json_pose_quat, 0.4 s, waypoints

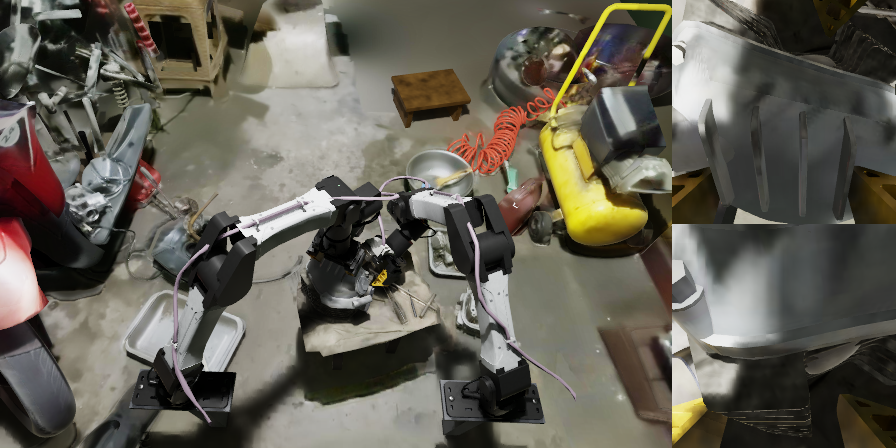R 297 -71 49, -47 63 -62, 80 60 0, 58. L 274 15 135, -2 2 -100, -42 -91 -1, 65. Camera -194 12 985, 56 0 -83, 3 -100 2
{"right": {"position": [0.297, -0.071, 0.049], "rotation": [0.390, -0.405, -0.804, -0.195], "gripper": 0.058}, "left": {"position": [0.274, 0.015, 0.135], "rotation": [0.007, -0.977, 0.214, 0.011], "gripper": 0.065}}

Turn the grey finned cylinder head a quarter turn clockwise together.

{"right": {"position": [0.297, -0.071, 0.058]}, "left": {"position": [0.274, 0.013, 0.151], "rotation": [0.004, -0.978, 0.210, 0.007], "gripper": 0.024}}
